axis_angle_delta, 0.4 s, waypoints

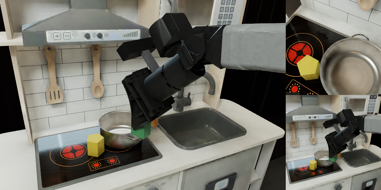R 376 108 154, 63 34 -70, 47 -88 0, 23. Camera -21 300 421, 82 -40 -41, -42 -90 5

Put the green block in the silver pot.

position: 0.2 0.4 2.0; rotation: 0.10 -0.18 -0.98 15.8; gripper: 0.7
